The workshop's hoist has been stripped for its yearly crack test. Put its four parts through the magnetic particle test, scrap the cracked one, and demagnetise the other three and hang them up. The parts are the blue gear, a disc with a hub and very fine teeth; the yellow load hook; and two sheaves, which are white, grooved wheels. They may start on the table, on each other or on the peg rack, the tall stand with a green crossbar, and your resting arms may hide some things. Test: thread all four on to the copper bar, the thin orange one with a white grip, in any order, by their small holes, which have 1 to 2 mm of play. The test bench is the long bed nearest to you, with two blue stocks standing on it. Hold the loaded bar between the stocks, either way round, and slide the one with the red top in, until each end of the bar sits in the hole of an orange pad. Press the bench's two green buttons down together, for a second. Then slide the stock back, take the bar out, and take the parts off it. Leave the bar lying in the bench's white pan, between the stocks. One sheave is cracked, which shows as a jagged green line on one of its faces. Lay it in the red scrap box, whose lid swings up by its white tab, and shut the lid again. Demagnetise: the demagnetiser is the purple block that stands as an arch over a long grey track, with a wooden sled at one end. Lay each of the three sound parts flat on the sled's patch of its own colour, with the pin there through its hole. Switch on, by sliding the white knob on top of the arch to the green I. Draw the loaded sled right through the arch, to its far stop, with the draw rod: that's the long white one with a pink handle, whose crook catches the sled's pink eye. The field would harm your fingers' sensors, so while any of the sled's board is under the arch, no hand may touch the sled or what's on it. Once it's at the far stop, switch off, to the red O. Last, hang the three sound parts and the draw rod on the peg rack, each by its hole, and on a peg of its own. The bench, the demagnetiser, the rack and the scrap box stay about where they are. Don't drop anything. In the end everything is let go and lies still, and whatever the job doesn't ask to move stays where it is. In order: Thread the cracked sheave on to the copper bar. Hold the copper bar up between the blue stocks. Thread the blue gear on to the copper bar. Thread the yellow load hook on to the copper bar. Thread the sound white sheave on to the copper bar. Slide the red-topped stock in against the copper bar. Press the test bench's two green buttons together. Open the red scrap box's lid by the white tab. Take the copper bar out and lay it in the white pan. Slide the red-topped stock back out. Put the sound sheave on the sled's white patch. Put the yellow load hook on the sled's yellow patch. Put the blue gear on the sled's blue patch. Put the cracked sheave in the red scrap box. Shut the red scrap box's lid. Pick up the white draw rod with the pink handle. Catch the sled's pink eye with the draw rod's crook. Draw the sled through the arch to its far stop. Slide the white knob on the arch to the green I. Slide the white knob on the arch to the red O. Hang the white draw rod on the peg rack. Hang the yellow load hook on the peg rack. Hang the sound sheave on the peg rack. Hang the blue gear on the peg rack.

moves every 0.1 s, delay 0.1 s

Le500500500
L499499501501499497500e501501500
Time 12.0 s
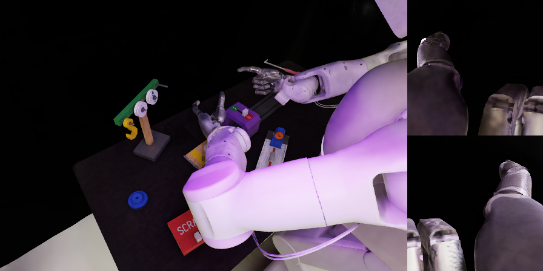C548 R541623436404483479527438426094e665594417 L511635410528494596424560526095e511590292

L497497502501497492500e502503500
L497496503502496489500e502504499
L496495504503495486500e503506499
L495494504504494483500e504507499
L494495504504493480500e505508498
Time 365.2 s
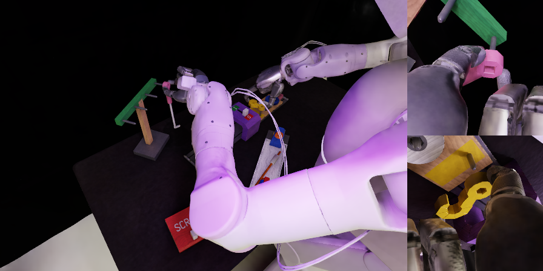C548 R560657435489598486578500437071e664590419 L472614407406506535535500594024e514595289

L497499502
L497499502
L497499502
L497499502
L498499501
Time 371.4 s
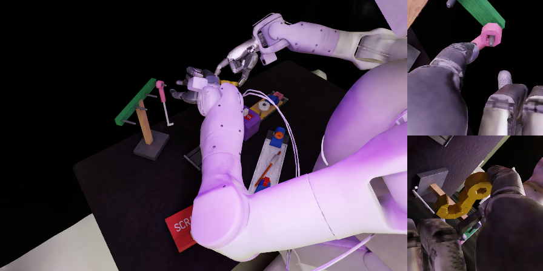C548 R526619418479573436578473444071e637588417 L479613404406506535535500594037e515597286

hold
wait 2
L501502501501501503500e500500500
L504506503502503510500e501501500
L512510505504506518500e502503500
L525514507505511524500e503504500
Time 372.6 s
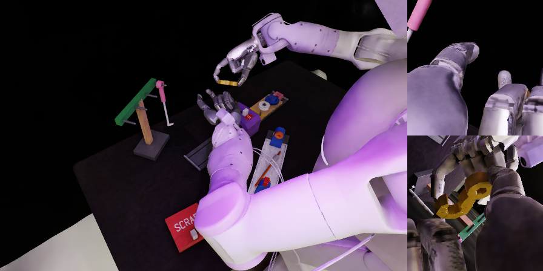C548 R526619418479573435579474444071e636588417 L508625407444448565566520573037e517599286

L512506498500505504500e500501499
L502501499
hold
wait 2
L501499501502501503500e501501503
L505496503507504513500e501501511
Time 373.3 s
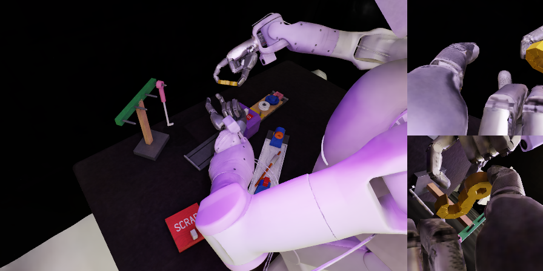C548 R526619418479573435579474444071e636588417 L511626406450445567568523570037e517599287

L514492505512509524500e501500520
L525492504515514530500e502499525
L532496500514518531500e503499526
L532500496511517527500e502498521
L521502496507511517500e502498514
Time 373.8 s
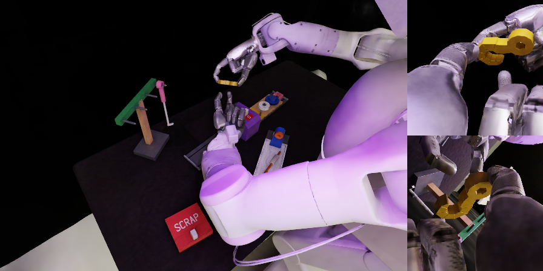C548 R526619418479573435579474444071e636588417 L524624406504417556568543559037e518599296

L508501499502505506500e501499506
hold
hold
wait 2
L502493502500500499500
L505487504501501498500
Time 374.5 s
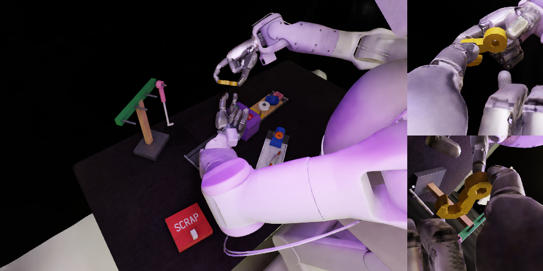C548 R526619418479573435579474444071e636588417 L527623407510417554568546557037e518598299

L503488505
L502491505
L501492505
L501493505
L500495503500500500495
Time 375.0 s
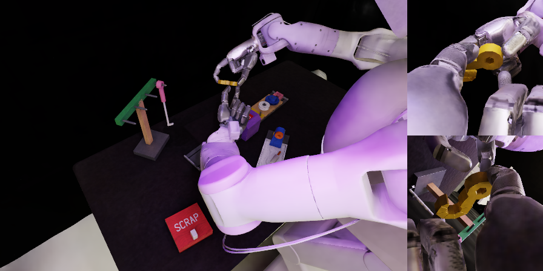C548 R526619418479573435579474444071e636588417 L528618409510416553569544557037e517597299

L500497501500500500495
L500499501500499500465
L500500500500499500467
L500500500500500500478
L500500500500500500478
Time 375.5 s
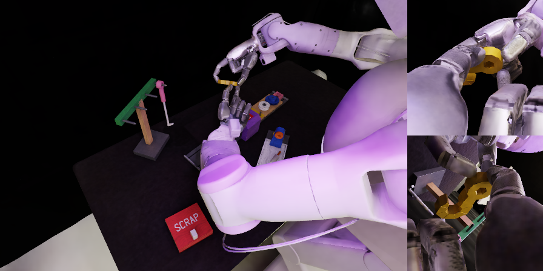C548 R526619418479573435579474444071e636588417 L528617410510416553569544557025e517596299

L500500500500500500478
hold
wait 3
R500500500500500500517
R500500500500500500517
R500500500500500500514
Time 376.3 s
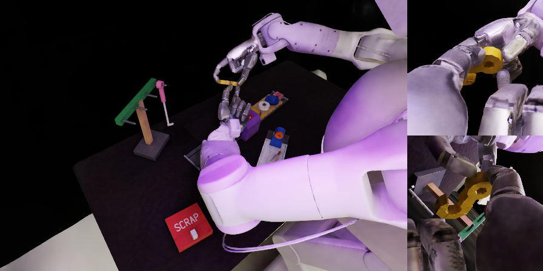C548 R526619418479573435579474444076e636588417 L528618410510416553569544557025e517596299

hold
hold
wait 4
R502492506
R504485513
R505483515
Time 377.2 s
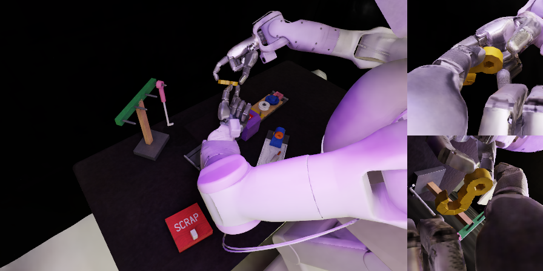C548 R527616421479573435579474444082e636587418 L528617410510416553569544557025e517596299

R505483515
R503490509
R500498502
hold
hold
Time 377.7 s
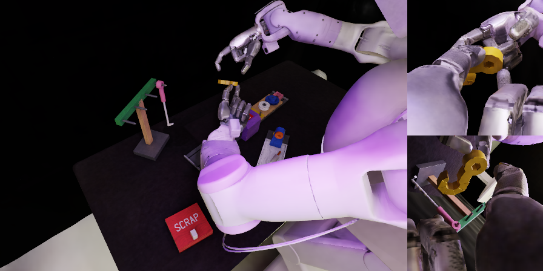C548 R528612425479573435579474444082e636584419 L528617410510416553569544557025e517596299

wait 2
L494499499499498496490e500501496
L478496496497491487490e499504485
L460495490494484477490e499506472
L448496483492481470490e500506462
L446498476491482467490e501504457
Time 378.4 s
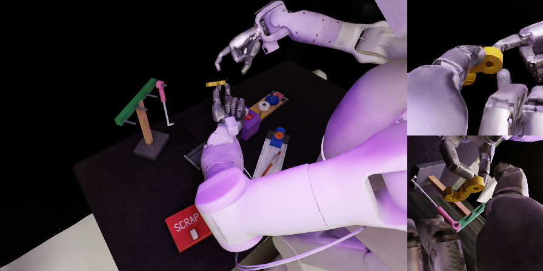C548 R528612424479573435579474444082e636584419 L515615407478421557568529567025e517597290

L452499472491485468490e501500457
L465499472492489473490e501496461
L478498477494494479490e501495469
L490499487496498488490e501496481
L497500495498499496490e501499493
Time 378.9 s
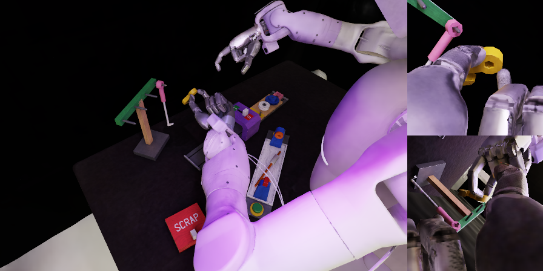C548 R528612424479573435579474444082e636584419 L496613394433452556561506579024e517597271

hold
hold
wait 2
L495501498500499498490e501501498
L480501493499494491490e503502494
L464501486498489482490e505502489
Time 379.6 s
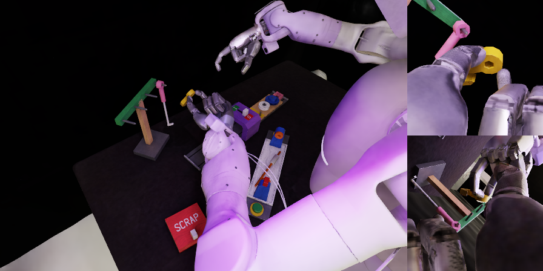C548 R528612424479573435579474444082e636584419 L491614392426459553558502582024e518597268

L455502479499487477490e506502486
L455503474499487474490e508502483
L461503472500490474490e508502483
L470501474502493478490e507501484
L479499479502495483490e506500487
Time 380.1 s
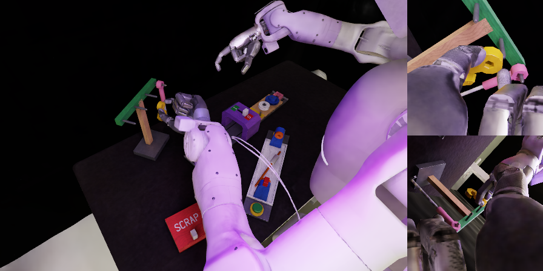C548 R528612424479573435579474444082e636584419 L469614378407499536535480591024e522598261

L489499487501497490490e503500493
L496500495500499496490e501500497
hold
hold
hold
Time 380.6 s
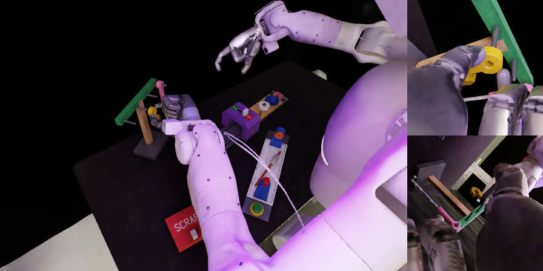C548 R528612424479573435579474444082e636584419 L466614375406507533531476592024e523598258

hold
L499499501
L498499501
L497498501
L496498501
L496498501e505508503
L498499501e506509503
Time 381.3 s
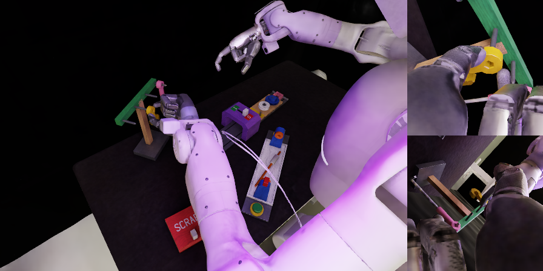C548 R528612424479573435579474444082e636584419 L465613375406507533531476592024e523598259

L499501501
L497500501
L496499501500499501490
L497499501
L497499501
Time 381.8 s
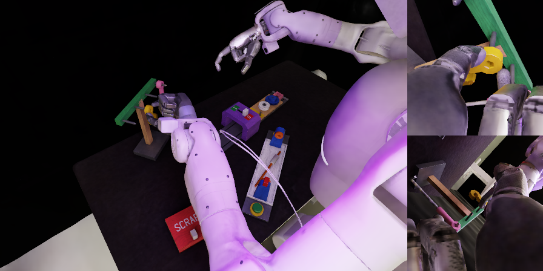C548 R528612424479573435579474444082e636584419 L463613376406507533530476592024e524600260

L497499501e504506503
L498500501e505507503
L497501501
L497500501
L497500502
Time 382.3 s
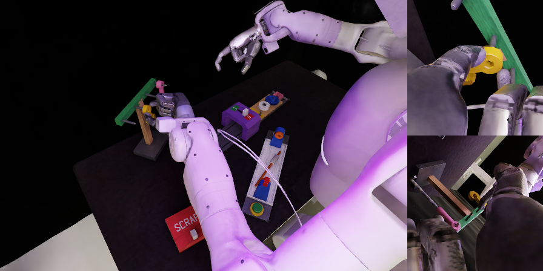C548 R528612424479573435579474444082e636584419 L462613376406507533530476592024e525602262

L497500502
L498499501
L498500501
L497500502
L497499502
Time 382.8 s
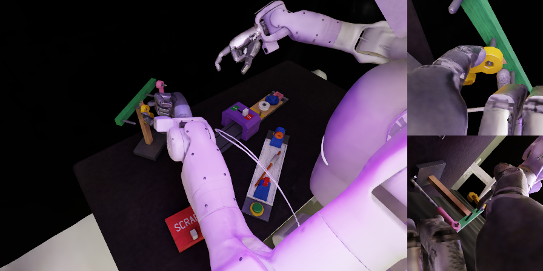C548 R528612424479573435579474444082e636584419 L460614376406507532530476592024e525602262

L497500502e503505504
L497500502e503505504
L498500501
L498500501
L497500501
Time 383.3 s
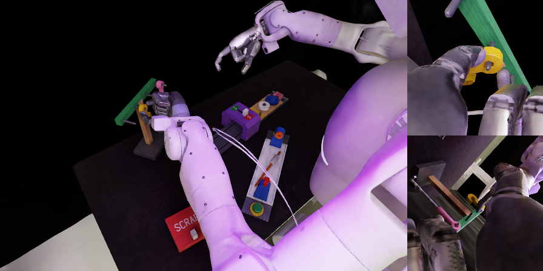C548 R528612424479573435579474444082e636584419 L459614377406507533530476592024e525603264

L497500502
L497500502
L497500502
L500500500
L500500500
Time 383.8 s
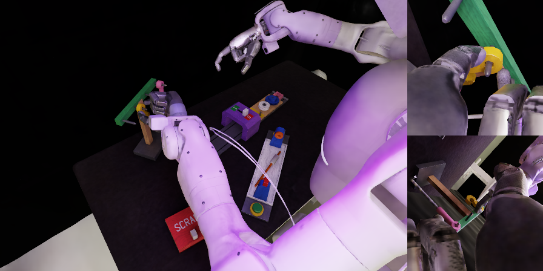C548 R528612424479573435579474444082e636584419 L457614378406507533530476592024e525603265

hold
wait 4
L500499499
L499500500
L497500500
L497500501
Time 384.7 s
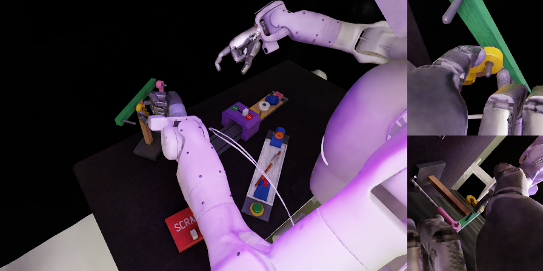C548 R528612424479573435579474444083e636584419 L457614378406507533530476592024e525603265

L497500501
L497500501
L496500501
L498500501
hold
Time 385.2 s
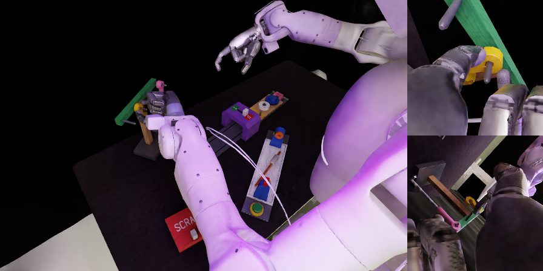C548 R528612424479573435579474444083e636584419 L455614378406507533530476592024e524603266

hold
hold
L500500499500500500520
L500500499500500500520
L500500500500500500515
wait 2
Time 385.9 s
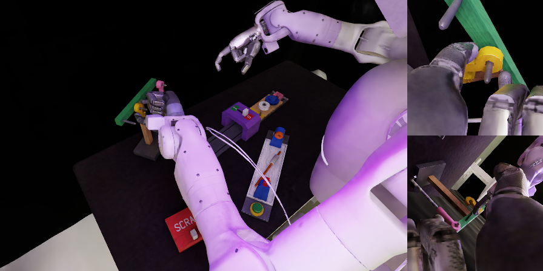C548 R528612424479573435579474444083e636584419 L455614378406507533530476592038e525603265

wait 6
L507499497e502500495
L525497490e506499483
L537498485e509497475
L530499488e507496480
L512500495e503498492
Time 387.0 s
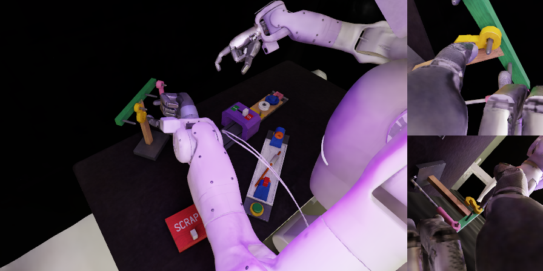C548 R528612424479573435579474444083e636584419 L467612374406506533531476592038e527603259

L502500498
L500501499
hold
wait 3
R507513507504502498500e508503501
R527545526515507495500e528509504
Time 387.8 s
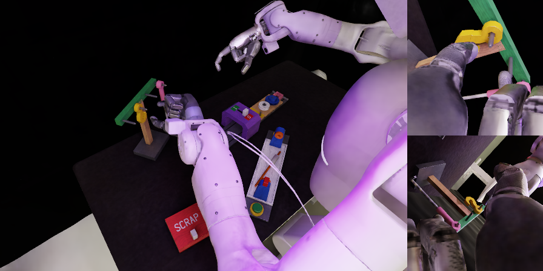C548 R528613425479574436578474444083e639585419 L468612374406507533530476592039e527602258

R554577542526510492500e552513504
R575589543530508490500e565512501
R583582531528504491500e566506496
R574562515522500494500e557501493
R548535505513499496500e536499494
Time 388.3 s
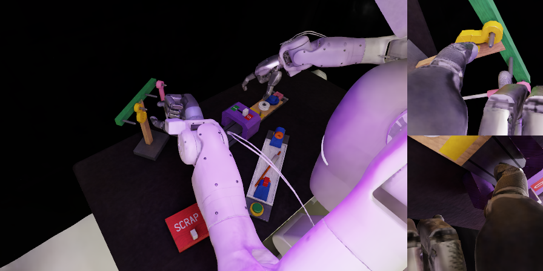C548 R561652442485597480569496428083e664589420 L468613374406507533530476592039e527602258

R519512501505500498500e513499497
R503502500
hold
hold
hold
R500506501500499500477
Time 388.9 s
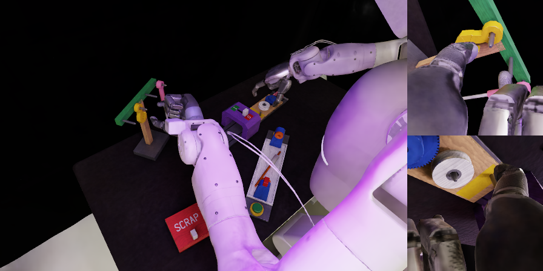C548 R569658443488599488570500428083e672589418 L468613374406507533530476592039e527602258

R501511501500499500477
R501512500500500500492
R500512501
R500512500
R500512500
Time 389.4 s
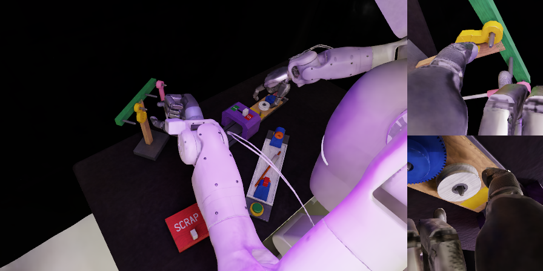C548 R570663444488599488570500428060e670591418 L468613374406507533530476592039e527602258

R500508500
R500504499
R500503499
R500501500500500501460
R500500500500500501460
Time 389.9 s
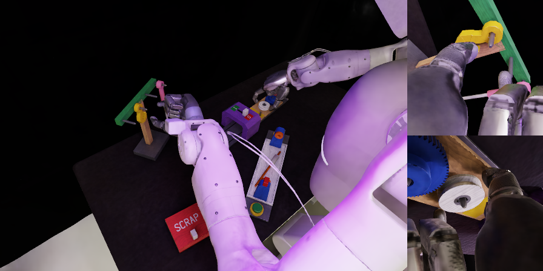C548 R570666444488598488570500429052e669592417 L468613374406507533530476592039e527602258

R500500500500500500460
R500500500500500500460
R500500501500500500460
R500480501
R500460500
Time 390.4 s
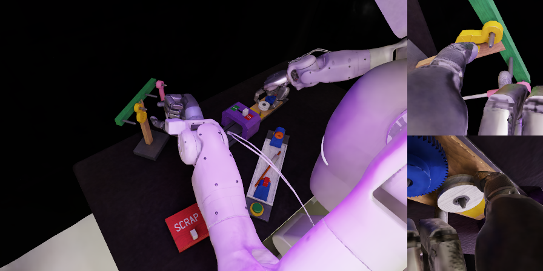C548 R570663443488598488570500429045e670591418 L468613374406507533530476592039e527602258

R500474500
R501495500
hold
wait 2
R490495495496500501490e493502501
R463481481486499503490e474505503
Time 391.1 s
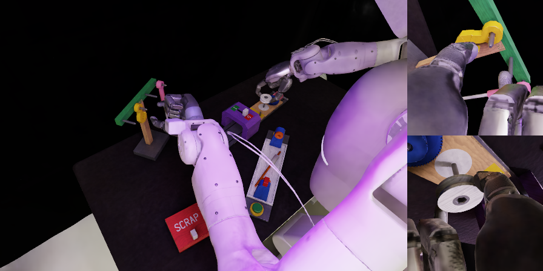C548 R568656443487598486570499428045e667589418 L468613374406507533530476592039e527602258

R435460462474497505490e452508504
R421439443466493508490e439507501
R425427431464488509490e438503496
R442429435468487509490e446500493
R467451457480491506490e467499494
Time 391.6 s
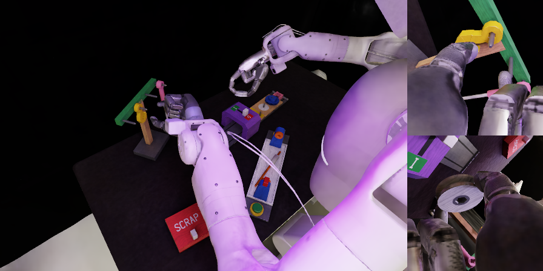C548 R536628417483575436580472446045e646591418 L468613374406507533530476592039e527602258

R489481484493496502490e487499497
R498497498
hold
hold
hold
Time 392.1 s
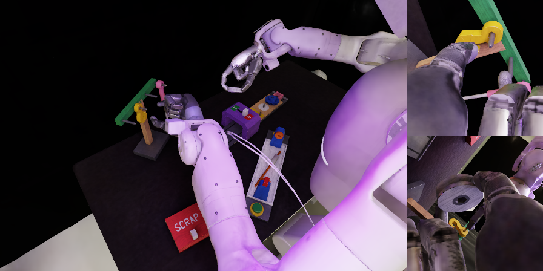C548 R530620409484566426583469455045e639591417 L468613374406507533530476592039e527602258

L501500502500500501500e499500501
L504502506500501505500e497499503
L509504511501502510500e494497505
L515505515501504514500e492496507
L521504516502506517500e491495509
L526505516503508520500e490494509
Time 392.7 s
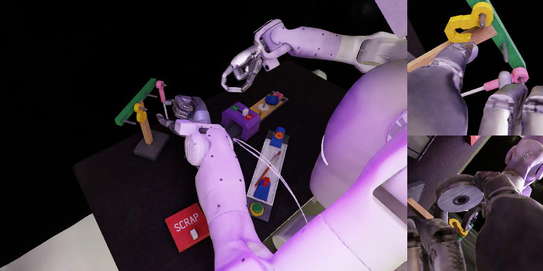C548 R530620409484566426583469455045e639591417 L475615380409486538540482590039e524601261

L532505515502511522500e490494509
L537505512502513521500e491493508
L538507507503514519500e491493507
L534507504503513517500e493494506
L527506501502510513500e495495505
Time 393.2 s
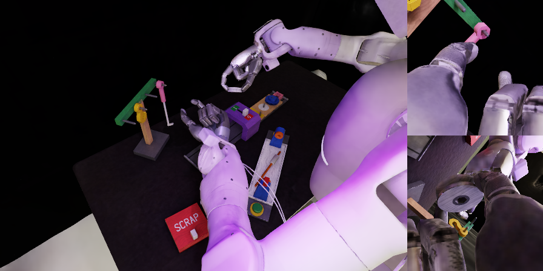C548 R530620409484566426583469455045e639591417 L494619385432453556565498576039e520598265

L517503500501506507500e497496502
L505500500500503503500e499498501
hold
hold
hold
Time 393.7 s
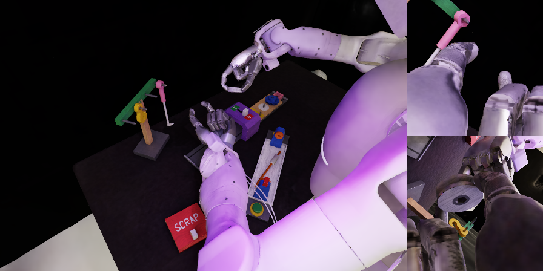C548 R530620409484566426583469455045e639591417 L498620385439448560569502572039e518597267

hold
L502501502500500501500e500501502
L508504506500501505500e498501508
L516506511500503509500e496501515
L523507514501506513500e495500521
L529507516502508517500e494499526
L534506517503509519500e493497529
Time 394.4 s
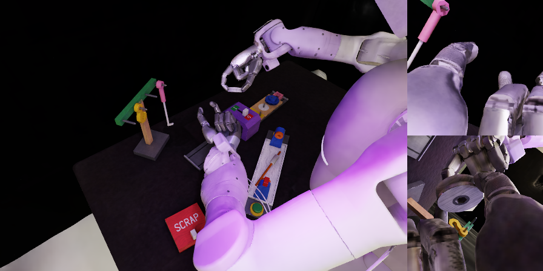C548 R530620409484566426583469455045e639591417 L509623391457437564573517566039e516596275

L536505515503511520500e493495531
L535504512504512521500e493492529
L530504509504512520500e494491528
L525503505504512518500e495491523
L518502502503509514500e497492517
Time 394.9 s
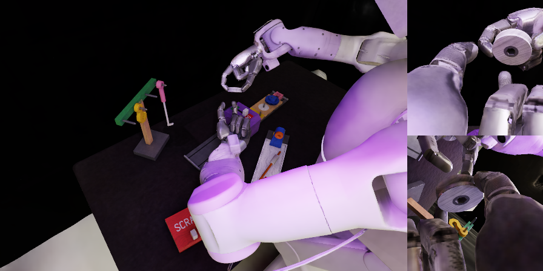C548 R530620409484566426583469455045e639591417 L526626397498424564575542551039e513593288

L511501501502505508500e498495510
L503500501501502503500e499498504
hold
hold
hold
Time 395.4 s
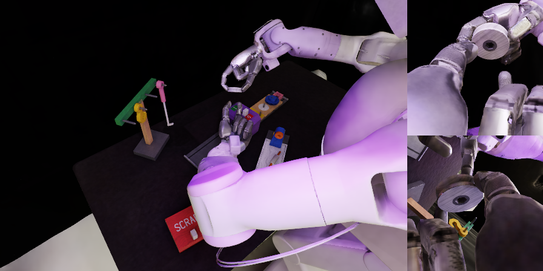C548 R530620409485566426583469455045e639591417 L529627397507423563574546548039e512591293

hold
L501495504500500499522
L502491508501500499522
L501491509501500500510
L501492508
L501492507
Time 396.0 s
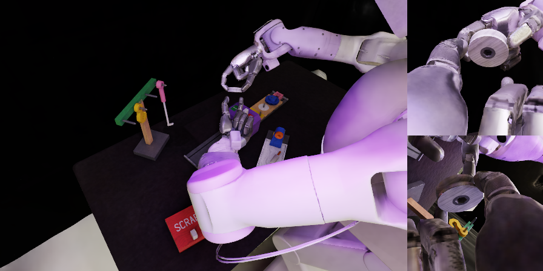C548 R530620409484566426583469455045e639591417 L530624400507422563575545548059e512591294

L501493506
L500493505
L500493505
L500495504500499500492
L500498502500499500492e501503498
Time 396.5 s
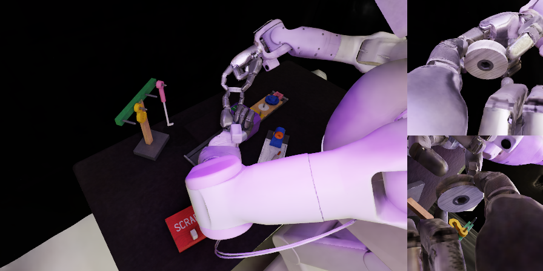C548 R530620409485566426583469455045e639591417 L530620403506422563574545549058e512590294

L500499501500500500460e502504497
L500501500500500500460
L500500500500500500460
L500500499500500500460
L500500499500500500460
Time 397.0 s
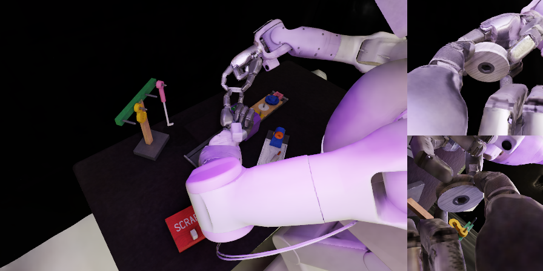C548 R530620409485566426584469455045e639591417 L530619404506422563574545549045e512590294

hold
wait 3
R500500500500500500517
R500500500500500500517
R500500500500500500515
hold
